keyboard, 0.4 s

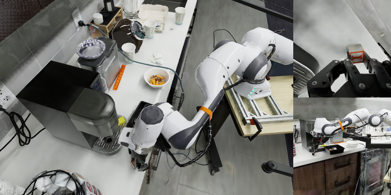R -52 806 246, -20 97 -13, 50 -1 -87, 32. Camera 833, 0 80 60, 100 0 0

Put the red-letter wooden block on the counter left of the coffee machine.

> f1 z16
